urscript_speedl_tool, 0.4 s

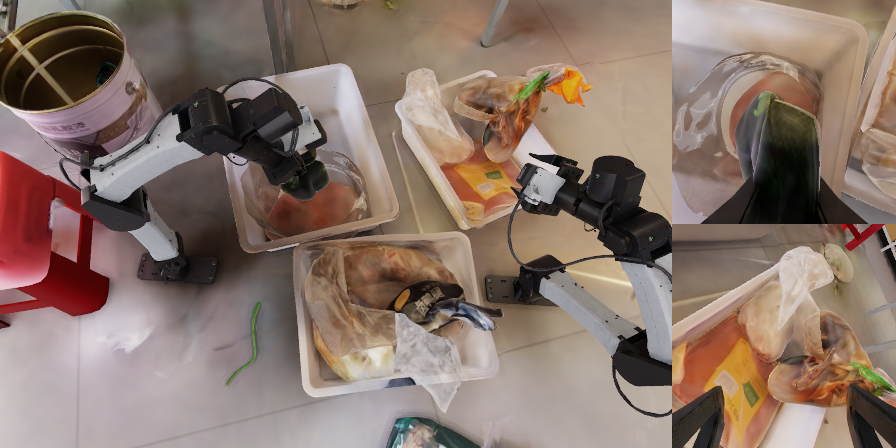R 403 726 428, -43 50 75, 32 -70 64, 73. L -70 696 426, 45 86 24, 46 1 -89, 22. Camera 1020, 1 92 40, 100 -1 0

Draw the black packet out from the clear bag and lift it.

speedl(in_tool([0.044, -0.071, -0.048, 0.37, 0.07, 0.20]), a=5) # right
rq_move(64) # right
speedl(in_tool([0.001, -0.004, 0.002, 0.00, 0.00, 0.00]), a=5) # left
rq_move(255) # left
